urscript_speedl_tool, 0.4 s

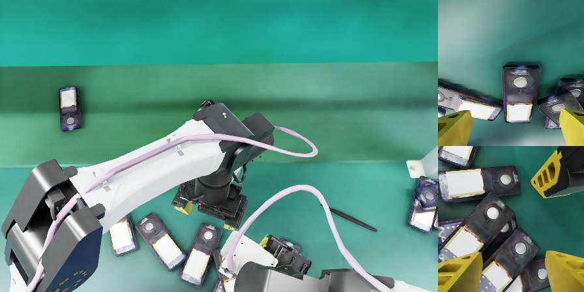R 62 661 111, -33 83 45, 53 -24 82, 51. L -20 686 202, -9 97 -21, 94 2 -35, 69. Camera 763, 0 89 45, 100 0 0

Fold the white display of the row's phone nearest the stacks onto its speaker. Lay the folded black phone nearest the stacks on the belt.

speedl(in_tool([0.019, -0.079, 0.053, 0.24, -0.10, -0.35]), a=5) # right
rq_move(120) # right
speedl(in_tool([0.036, 0.012, 0.031, -0.02, -0.01, 0.01]), a=5) # left
rq_move(68) # left
